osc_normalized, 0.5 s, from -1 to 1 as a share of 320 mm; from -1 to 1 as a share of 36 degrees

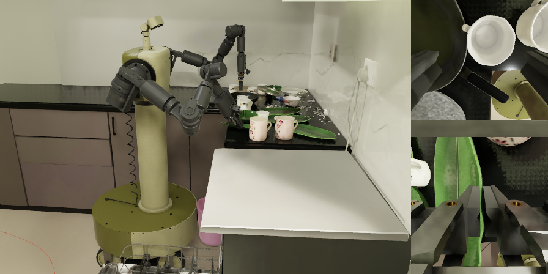R 467 -124 895, 44 41 -80, -31 -77 -56, 3. L 463 381 957, 3 -1 -100, -2 -100 1, 78. Camera 480 -1775 1431, -10 93 -34, 99 11 0

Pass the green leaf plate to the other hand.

[-0.023, -0.007, 0.221, 0.161, -0.067, -0.007, 1.00, 0.009, -0.013, 0.006, -0.051, 0.000, 0.000, 0.00]
